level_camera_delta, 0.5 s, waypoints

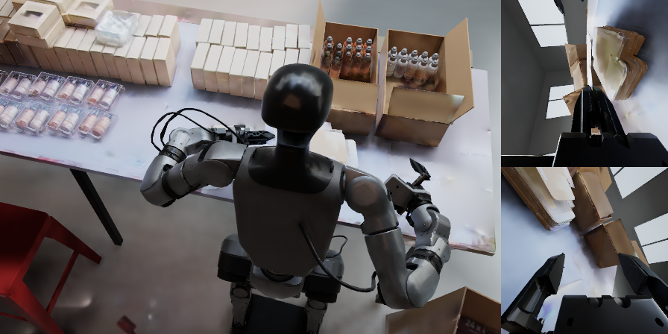R 354 927 584, -13 33 93, 54 -77 35, 80. L 51 934 699, 97 15 18, -16 99 1, 2. Camera 1034, 0 84 55, 100 0 0

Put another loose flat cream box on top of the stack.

R503499499499500499501 L517501504498505504498
